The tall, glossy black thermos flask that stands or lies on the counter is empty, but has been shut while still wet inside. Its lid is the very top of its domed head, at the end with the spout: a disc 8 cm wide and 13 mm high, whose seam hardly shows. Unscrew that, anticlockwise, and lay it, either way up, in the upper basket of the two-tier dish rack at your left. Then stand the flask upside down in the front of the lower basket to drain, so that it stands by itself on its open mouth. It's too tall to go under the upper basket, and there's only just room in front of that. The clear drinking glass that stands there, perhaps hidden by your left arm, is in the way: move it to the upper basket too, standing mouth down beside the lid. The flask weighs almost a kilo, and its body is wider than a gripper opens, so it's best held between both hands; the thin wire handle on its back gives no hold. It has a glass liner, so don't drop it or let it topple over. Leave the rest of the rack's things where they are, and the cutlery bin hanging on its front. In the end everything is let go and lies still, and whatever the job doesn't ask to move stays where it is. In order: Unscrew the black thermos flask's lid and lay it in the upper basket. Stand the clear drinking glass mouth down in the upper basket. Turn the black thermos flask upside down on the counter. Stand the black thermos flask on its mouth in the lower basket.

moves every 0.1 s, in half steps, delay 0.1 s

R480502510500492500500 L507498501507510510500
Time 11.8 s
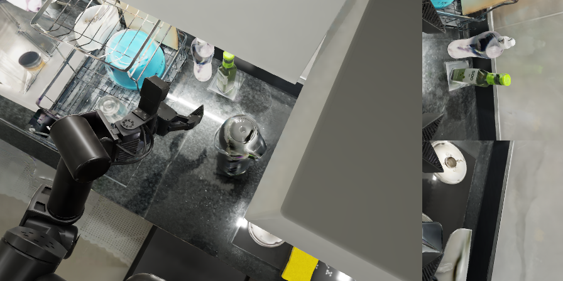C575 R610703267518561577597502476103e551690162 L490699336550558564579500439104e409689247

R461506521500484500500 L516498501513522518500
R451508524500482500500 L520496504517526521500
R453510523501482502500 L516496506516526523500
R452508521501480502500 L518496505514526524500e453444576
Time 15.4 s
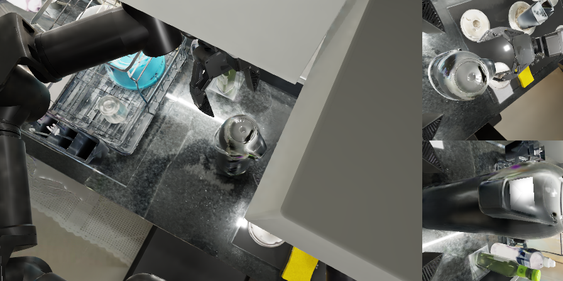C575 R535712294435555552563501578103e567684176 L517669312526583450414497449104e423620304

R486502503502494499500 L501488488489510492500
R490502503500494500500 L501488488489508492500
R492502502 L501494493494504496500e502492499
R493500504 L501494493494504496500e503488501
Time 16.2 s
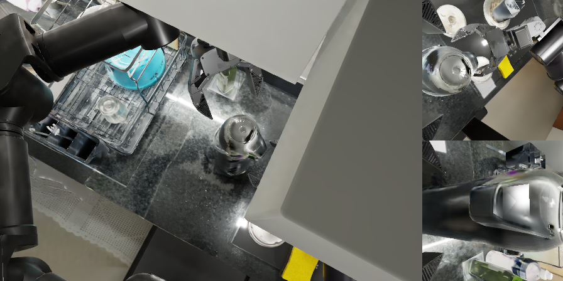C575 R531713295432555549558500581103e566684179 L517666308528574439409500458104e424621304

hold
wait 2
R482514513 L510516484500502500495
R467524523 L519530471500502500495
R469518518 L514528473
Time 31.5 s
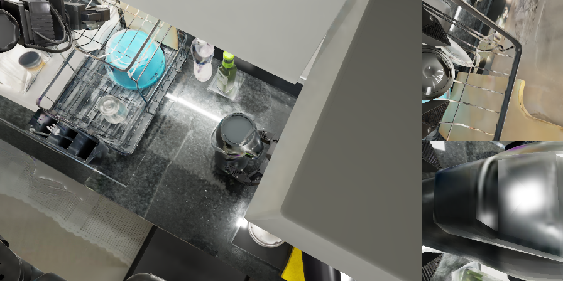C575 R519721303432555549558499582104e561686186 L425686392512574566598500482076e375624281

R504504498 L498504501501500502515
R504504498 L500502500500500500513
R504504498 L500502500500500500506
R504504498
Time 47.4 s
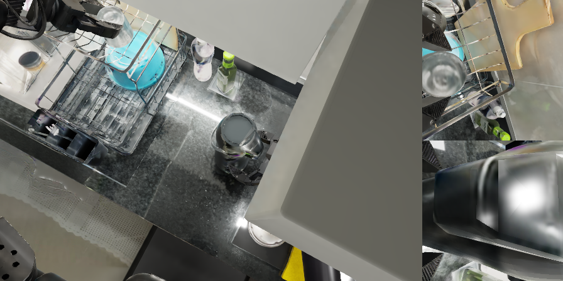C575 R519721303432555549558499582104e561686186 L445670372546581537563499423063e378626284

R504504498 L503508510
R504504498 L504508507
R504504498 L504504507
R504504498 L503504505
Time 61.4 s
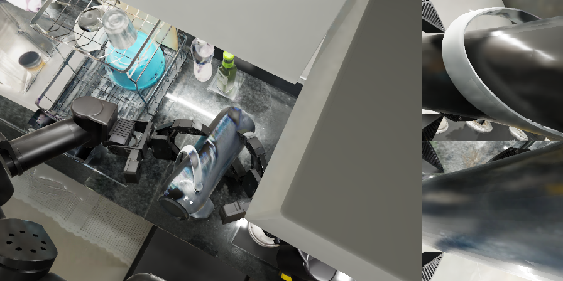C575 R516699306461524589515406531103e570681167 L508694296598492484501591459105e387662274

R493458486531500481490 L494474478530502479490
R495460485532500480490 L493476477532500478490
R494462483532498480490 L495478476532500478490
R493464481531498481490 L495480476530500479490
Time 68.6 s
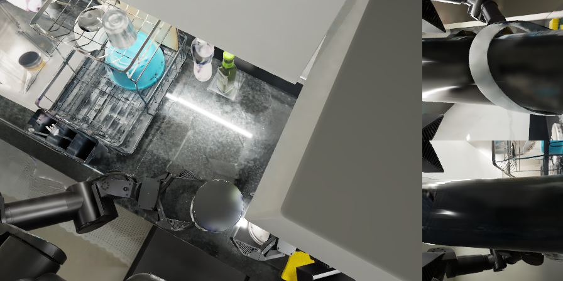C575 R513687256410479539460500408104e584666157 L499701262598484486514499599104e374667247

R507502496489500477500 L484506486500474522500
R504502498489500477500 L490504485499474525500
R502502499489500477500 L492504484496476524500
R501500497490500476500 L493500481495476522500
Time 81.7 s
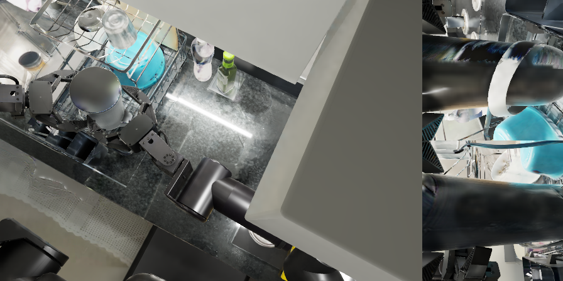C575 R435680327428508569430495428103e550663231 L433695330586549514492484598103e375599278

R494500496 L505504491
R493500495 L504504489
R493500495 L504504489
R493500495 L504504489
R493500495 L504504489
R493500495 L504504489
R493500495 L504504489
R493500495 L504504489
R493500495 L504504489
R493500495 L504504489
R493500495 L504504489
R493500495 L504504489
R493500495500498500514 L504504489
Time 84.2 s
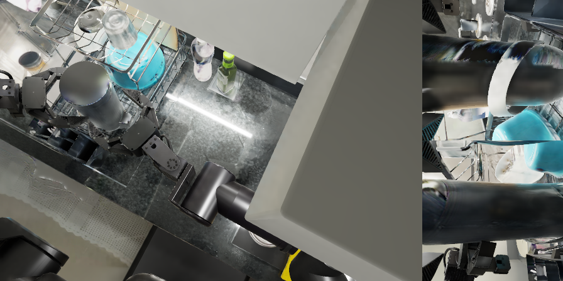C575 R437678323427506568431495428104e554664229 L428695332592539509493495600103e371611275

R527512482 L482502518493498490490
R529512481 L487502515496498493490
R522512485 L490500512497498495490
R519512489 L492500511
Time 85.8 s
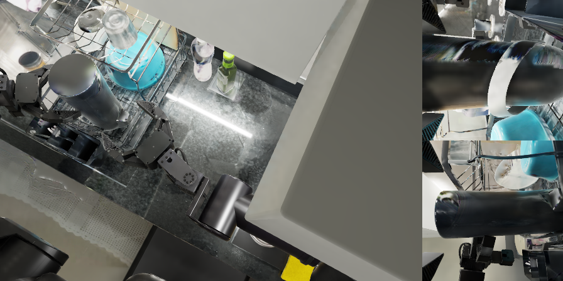C575 R445678316428507569431495428104e563663224 L424695335595532507493500600103e368620273

hold
hold
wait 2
L500500500500500500514
hold
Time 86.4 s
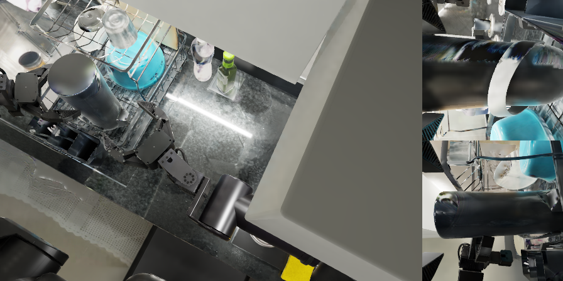C575 R445679316428508569431496428104e563663224 L424695336595532507492500600103e368620273

hold
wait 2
L493500499
L486500498
L479500497
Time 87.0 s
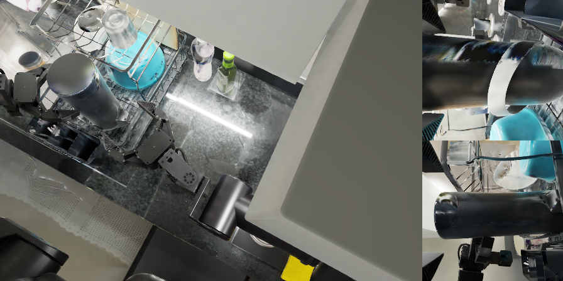C575 R445679316428508569431496428104e563663224 L422695336594532508492500600103e368620273

L473500495
L458494496
L451488495
L466494494
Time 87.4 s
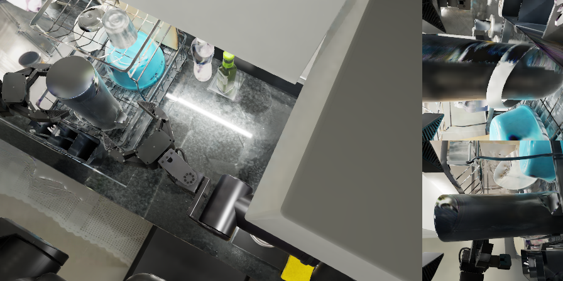C575 R445679316428508569431496428104e563663224 L414694335595531508491500600103e368621272

L475494494
L475490494
L476492496
L480494496
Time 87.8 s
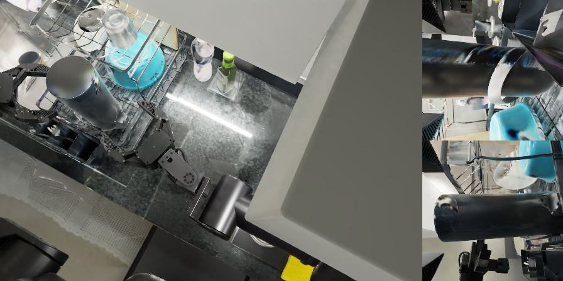C575 R445679316428508569431496428104e563663224 L409692335594532508491501600103e367621272

L483494497
L487496495
L488496497
L488496495
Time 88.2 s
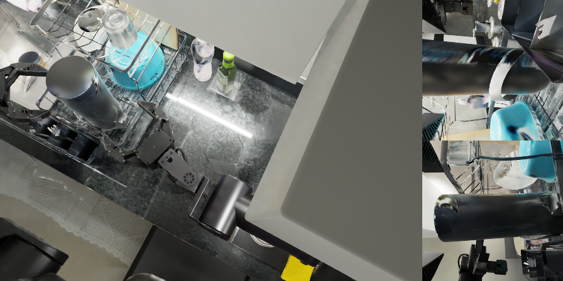C575 R445679316428508569431496428104e563663224 L405691335594532508492500600103e367621272

L488496495
L493498495
hold
hold
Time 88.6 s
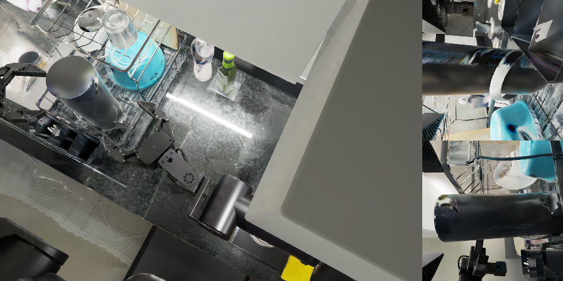C575 R445679316428508569431496428104e563663224 L403691334594532508491500600103e367621272

hold
hold
hold
hold
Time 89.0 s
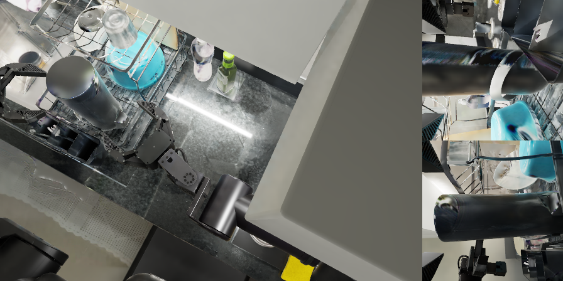C575 R445679316428508569431496428104e563663224 L404691334594532508492500600103e367621272

hold
hold
hold
hold
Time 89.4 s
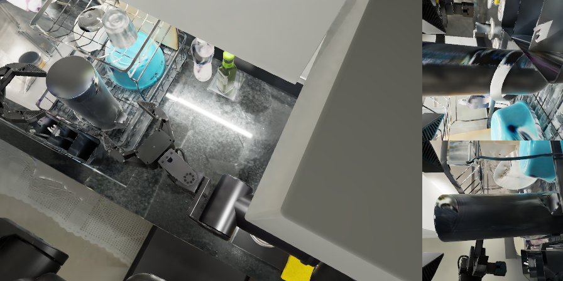C575 R445679316428508569431496428104e563663224 L404691334594532508492500600103e367621272

hold
hold
hold
hold
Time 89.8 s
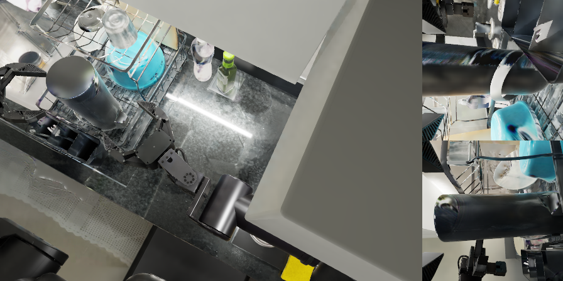C575 R445679316428508569431496428104e563663224 L404691334594532508492500600103e367621272

done
